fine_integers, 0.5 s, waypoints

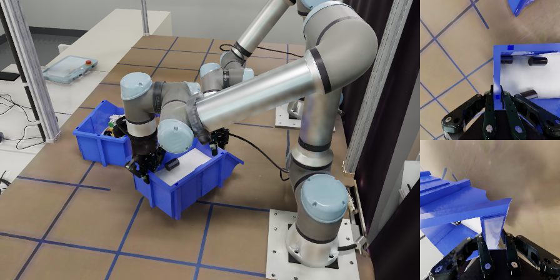R 320 85 94, -22 68 -69, -46 -70 -54, 42. L 486 335 175, 0 0 -100, -56 -83 0, 17. Camera 177 1078 901, 14 -79 -60, -98 -17 0
31967,8522,9358,-23471,4782,4998,4208,48644,33515,17530,30019,-9148,25,1670

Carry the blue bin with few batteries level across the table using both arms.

31875,8783,8519,-23447,4759,5041,206,48680,33801,16553,30034,-9125,-22,4
